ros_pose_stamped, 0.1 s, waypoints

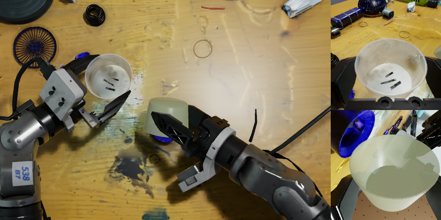R 241 -10 67, 61 73 -30, -25 54 80, 67. L 302 81 75, 57 -77 -30, -80 -60 1, 72. Camera 153 6 707, 14 -1 -99, -7 -100 0
right_pose: {position: {x: 0.2411, y: -0.0100, z: 0.0670}, orientation: {x: 0.050, y: 0.806, z: 0.475, w: 0.350}}
right_gripper: {position: 0.0667}
left_pose: {position: {x: 0.3025, y: 0.0810, z: 0.0747}, orientation: {x: 0.721, y: -0.360, z: 0.528, w: 0.269}}
left_gripper: {position: 0.0718}

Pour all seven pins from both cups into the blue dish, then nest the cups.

right_pose: {position: {x: 0.2631, y: -0.0172, z: 0.0704}, orientation: {x: 0.150, y: 0.826, z: 0.498, w: 0.217}}
right_gripper: {position: 0.0644}
left_pose: {position: {x: 0.3025, y: 0.0815, z: 0.0748}, orientation: {x: 0.722, y: -0.360, z: 0.527, w: 0.268}}
left_gripper: {position: 0.0697}
